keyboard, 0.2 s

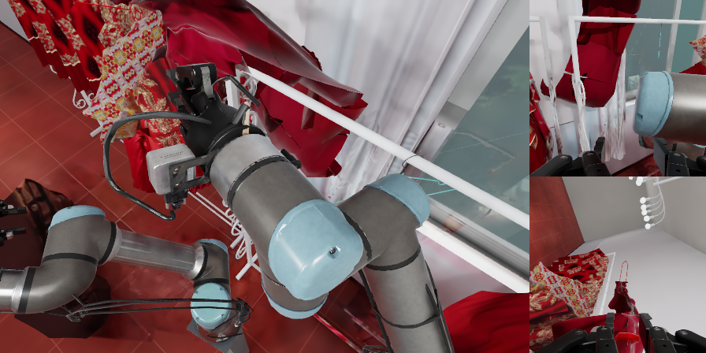R -117 315 353, -53 14 84, 13 -96 25, 29. L -602 762 371, 87 38 33, 35 0 -94, 54. Camera 2360, 0 83 55, 100 0 0

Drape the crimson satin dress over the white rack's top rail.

R> a2 f1 s1 x29
